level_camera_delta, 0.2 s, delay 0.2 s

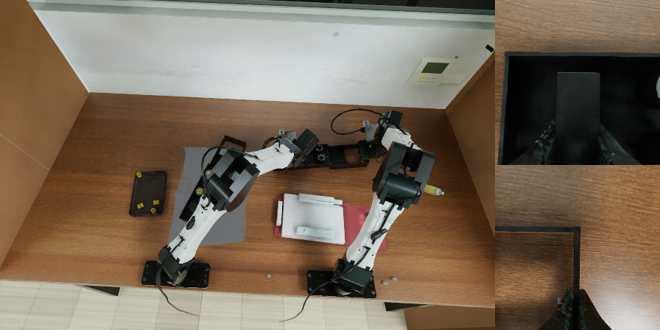R 472 886 601, 6 93 37, 100 -8 5, 3. L 162 887 576, 4 84 55, 100 -8 5, 23. Camera 925, 1 85 52, 100 -2 0

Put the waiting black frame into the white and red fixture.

R501480500499500499497 L500480501501499500478
